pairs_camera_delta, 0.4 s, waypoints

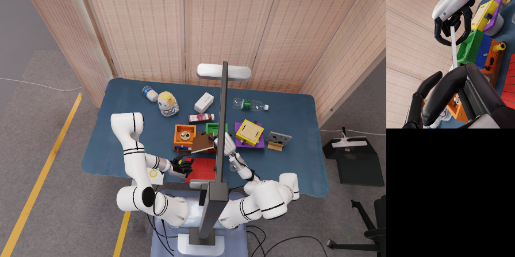R 88 60 1233, -76 -6 65, -38 -76 -53, 8, tips -14 96 114, -32 106 143, -32 73 91, -46 74 76, -62 80 65. L -8 138 1177, 55 -66 50, 33 73 60, 26, tips 17 90 117, 41 115 146, 35 74 84, 48 75 70, 64 78 60. Camera 1301, 1 -49 -87

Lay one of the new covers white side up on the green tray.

R: position x=-3 y=-8 z=-24 rotation rx=-22.2 ry=-8.8 rz=+0.2 grip=-8 index index_x=+0 index_y=+0 index_z=+0 middle middle_x=+0 middle_y=+0 middle_z=+0 | L: position x=-121 y=+55 z=-23 rotation rx=+6.8 ry=-6.4 rz=+3.4 grip=+8 thumb thumb_x=+0 thumb_y=+0 thumb_z=+0 index index_x=+0 index_y=-1 index_z=+0 little little_x=+0 little_y=+0 little_z=+0
